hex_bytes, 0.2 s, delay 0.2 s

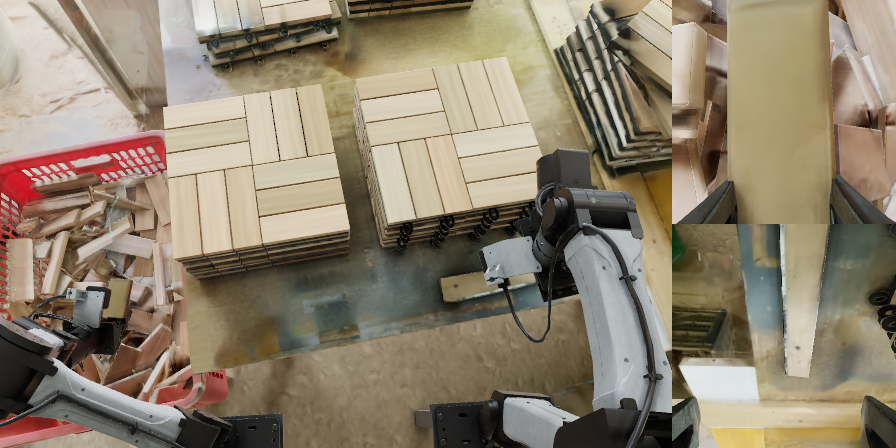R 330 751 213, 27 96 4, -20 1 98, 79. L -478 1067 174, 5 87 49, 100 -3 -5, 44. Camera 1294, 0 94 35, 100 0 0

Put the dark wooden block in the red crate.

8008008008008008002F97DD7F783D800800800FFF
